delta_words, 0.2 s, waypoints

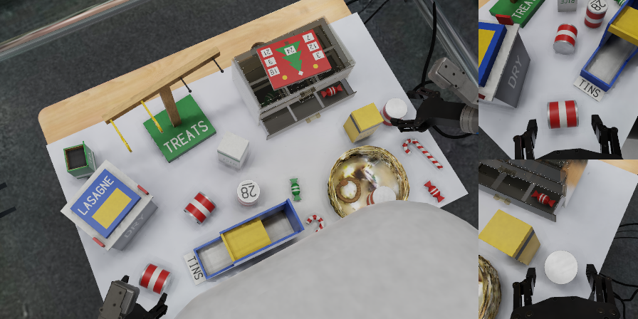R 352 942 375, -59 70 40, 56 0 83, 68. L -179 914 1, 28 71 65, 92 0 -40, 72. Camera 1012, 0 96 27, 100 0 0

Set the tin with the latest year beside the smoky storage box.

R left 4 down 15 away 3 tipaway 0 open 1 L right 0 tipaway 0
